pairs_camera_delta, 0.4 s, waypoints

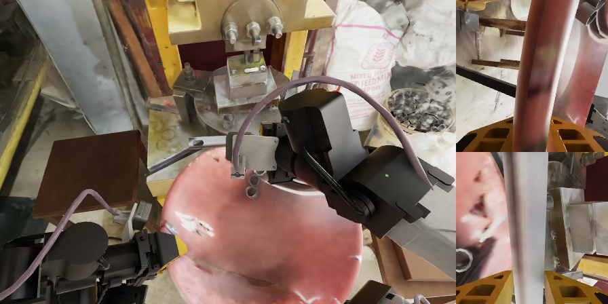R 68 -21 491, -34 -25 91, 1 -97 -26, 21. L -91 185 489, 82 5 57, 46 -64 -61, 15. Camera 1351, -4 -57 -82

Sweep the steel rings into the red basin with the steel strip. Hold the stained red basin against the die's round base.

R: position x=-61 y=-7 z=-4 rotation rx=+8.2 ry=-2.3 rz=-6.5 grip=-21 | L: position x=+0 y=+0 z=+0 grip=-15
